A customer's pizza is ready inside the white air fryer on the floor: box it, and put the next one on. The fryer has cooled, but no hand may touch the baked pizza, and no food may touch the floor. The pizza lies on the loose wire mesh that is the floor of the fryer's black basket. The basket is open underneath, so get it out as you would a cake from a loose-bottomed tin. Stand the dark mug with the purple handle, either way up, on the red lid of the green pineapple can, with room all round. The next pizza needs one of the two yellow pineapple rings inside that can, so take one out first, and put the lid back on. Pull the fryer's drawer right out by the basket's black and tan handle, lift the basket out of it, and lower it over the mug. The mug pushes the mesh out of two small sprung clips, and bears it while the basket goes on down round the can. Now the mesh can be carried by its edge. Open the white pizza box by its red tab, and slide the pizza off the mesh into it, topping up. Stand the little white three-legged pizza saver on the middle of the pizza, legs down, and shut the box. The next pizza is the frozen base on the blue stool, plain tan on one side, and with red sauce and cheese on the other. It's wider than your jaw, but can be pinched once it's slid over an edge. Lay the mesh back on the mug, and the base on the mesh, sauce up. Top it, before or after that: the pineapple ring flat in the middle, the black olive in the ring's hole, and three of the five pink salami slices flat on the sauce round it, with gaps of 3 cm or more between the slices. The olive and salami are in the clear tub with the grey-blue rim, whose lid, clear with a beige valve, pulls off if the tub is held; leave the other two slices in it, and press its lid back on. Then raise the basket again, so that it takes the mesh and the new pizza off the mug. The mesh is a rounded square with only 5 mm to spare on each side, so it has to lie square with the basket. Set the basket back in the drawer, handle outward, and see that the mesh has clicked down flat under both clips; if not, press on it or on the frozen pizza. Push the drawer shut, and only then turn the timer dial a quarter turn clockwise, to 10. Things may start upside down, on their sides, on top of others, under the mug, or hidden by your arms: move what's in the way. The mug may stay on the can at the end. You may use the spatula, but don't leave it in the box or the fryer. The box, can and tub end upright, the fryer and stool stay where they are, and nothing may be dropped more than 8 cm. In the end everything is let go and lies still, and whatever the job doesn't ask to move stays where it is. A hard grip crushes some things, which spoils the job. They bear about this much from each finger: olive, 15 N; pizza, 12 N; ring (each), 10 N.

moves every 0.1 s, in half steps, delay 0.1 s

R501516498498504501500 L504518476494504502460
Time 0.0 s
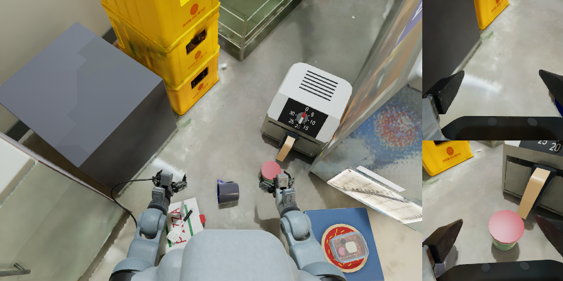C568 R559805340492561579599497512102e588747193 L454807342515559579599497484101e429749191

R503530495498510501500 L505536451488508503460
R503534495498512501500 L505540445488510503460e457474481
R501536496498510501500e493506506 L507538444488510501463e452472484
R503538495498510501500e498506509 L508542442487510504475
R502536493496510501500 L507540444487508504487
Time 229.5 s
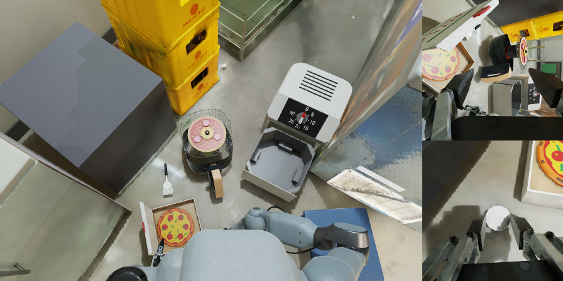C568 R497856263446579471449497586035e606743261 L448785266506545589522413543078e411675157

R500486500500500500506
R499472502
R483456521499512502500
R469448544498522507500
R461446553498526509500
R461446553498528507500
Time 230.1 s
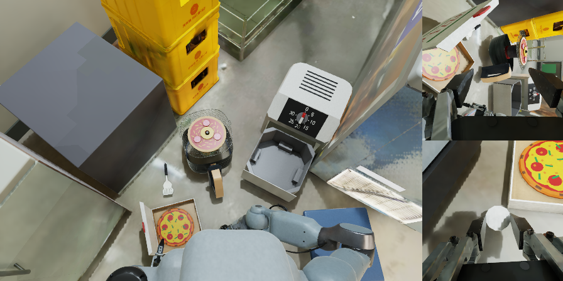C568 R494848269442577476459497591035e608742260 L448785266506545589522413543078e411675157

R453452548500530506500
R448460544499528504500
R440472531499526502500
R430478530501526502500e468532474
R426490519500524500500e456540471
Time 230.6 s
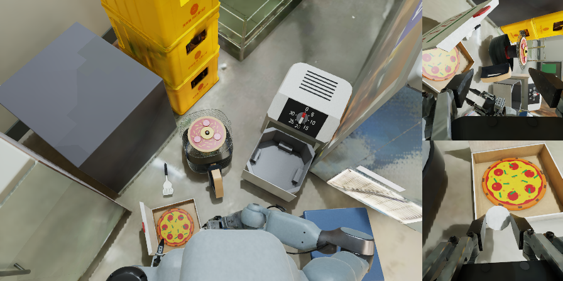C568 R482839280435576491484497599035e607744256 L448785266506545589522413543078e411675157

R425496515499524498500
R450498508499516498500
R454504505499514498500
R451508512499516496500
R445504505499514498500
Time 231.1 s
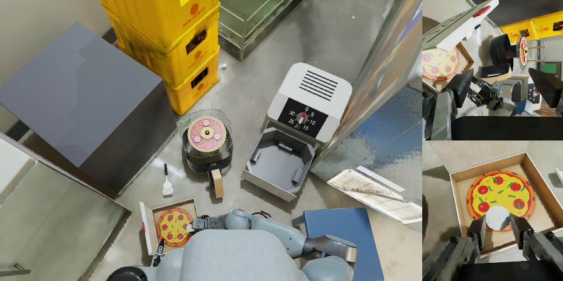C568 R467839283437577503501497600035e596752251 L448785266506545589522413543078e411675157

R473504506499510498500
R478506502499508498500
R475504507499508498500
R472502504500508500500
R481504505499508498500
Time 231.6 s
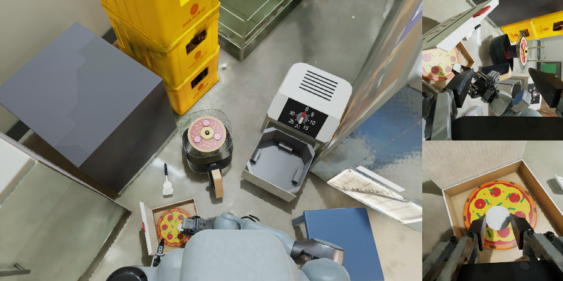C568 R459839284438578508510497599035e588757249 L448785266506545589522413543078e411675157

R486504502
R483500505500504500500
R485502506502506499500
R486504502
R488502501499504498500
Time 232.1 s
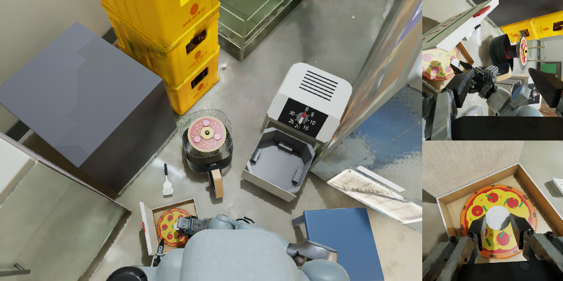C568 R455840285439579511514497599035e584758247 L448785266506545589522413543078e411675157

R493502504
R496500501
hold
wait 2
R491520505
R483538507
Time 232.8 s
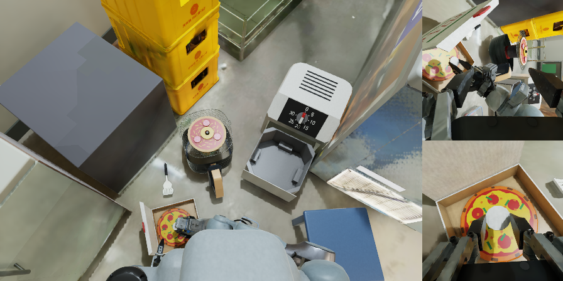C568 R453841285440579512516497599035e581759246 L448785266506545589522413543078e411675157

R483544507
R488544508
R491536507
R497526503
R499520502
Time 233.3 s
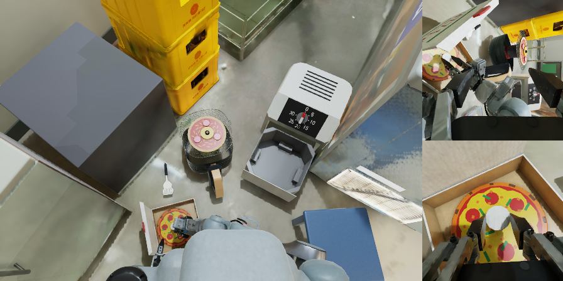C568 R450851286440579512516497599035e575761247 L448785266506545589522413543078e411675157

R499518502
R499510502e498498515
R499502502e502498514
R499500504500498500515
R501500502500500500515
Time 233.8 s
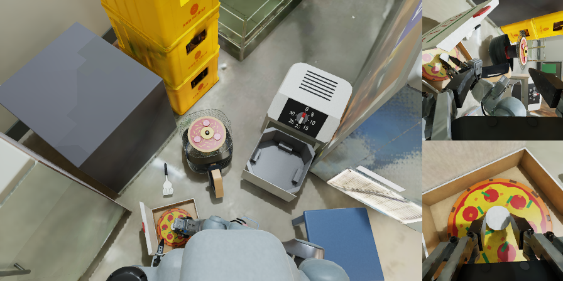C568 R450853286440579512516498599037e574761249 L448785266506545589522413543078e411675157

R499498502500500500511
hold
hold
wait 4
R508474498
R516446498
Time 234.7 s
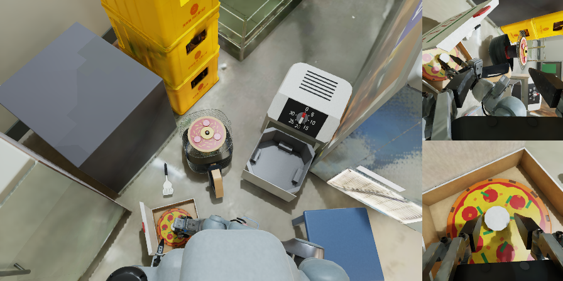C568 R450853286441580511516498599049e575760249 L448785266506545589522413543078e411675157

R514436498497504505511
R506438498494506508511
R501452496486512510508
R496458499480516512500
R495466497477520513500e511500480
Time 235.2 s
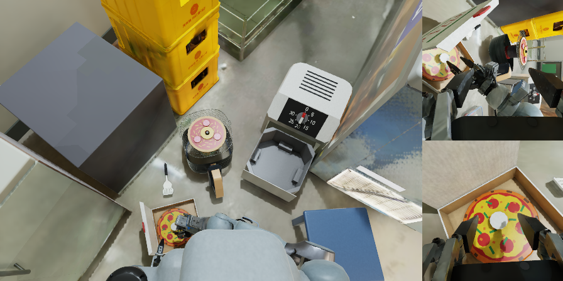C568 R452839286437577509522506597060e582759246 L448785266506545589522413543078e411675157

R494470500475522515500e509500481
R496474499475522515500
R494474502473522516500
R494472500473524516500
R492472500473524516500
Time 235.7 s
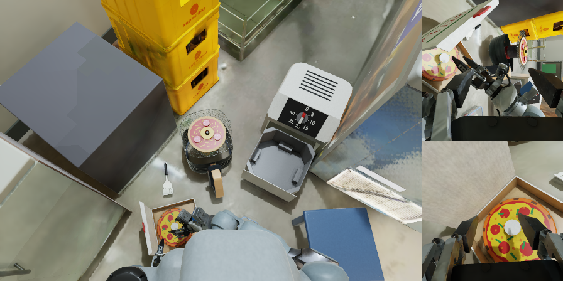C568 R450831285428569505537533587060e583760240 L448785266506545589522413543078e411675157

R491472498473522516500e506498484
R492472500473522514500e510498491
R495474504477522513500
R492472500475522513500
R491472496475520513500e503498481
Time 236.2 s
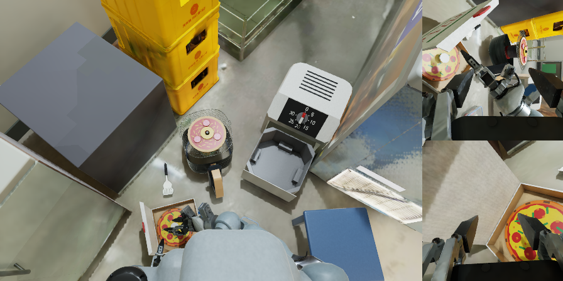C568 R447823285419559504546559566060e583760233 L448785266506545589522413543078e411675157

R491470498475520513500e508496492
R494470500477518513500
R491468498476518511500
R487464497476516511500e502498493
R484458496478514510500e508498506
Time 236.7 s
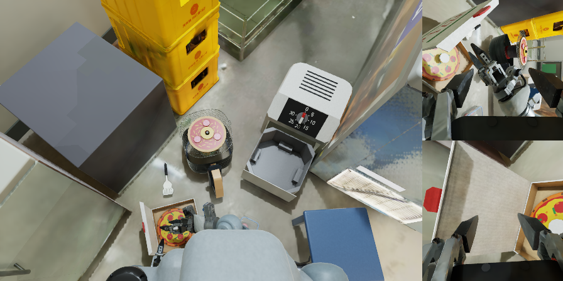C568 R444815284413550505547578542060e582760228 L448785266506545589522413543078e411675157

R486456496483506505500
R479446491482500503500
R468422488487484497500e482506547
R463406486493472491500e495500622
R476434503503482495500
